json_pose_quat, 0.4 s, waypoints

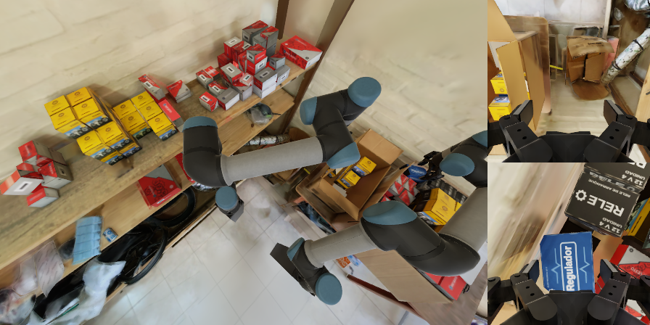R 759 -399 303, 6 -17 -98, -94 -34 0, 75. L 480 104 472, 24 -3 -97, 12 99 0, 85. Camera -56 142 1049, 30 25 -92, 65 -76 1
{"right": {"position": [0.759, -0.399, 0.303], "rotation": [0.052, 0.816, -0.571, 0.074], "gripper": 0.075}, "left": {"position": [0.480, 0.104, 0.472], "rotation": [0.121, 0.060, 0.991, -0.007], "gripper": 0.085}}

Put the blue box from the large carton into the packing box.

{"right": {"position": [0.758, -0.398, 0.278], "rotation": [0.053, 0.817, -0.570, 0.075]}, "left": {"rotation": [0.121, 0.060, 0.991, -0.006]}}
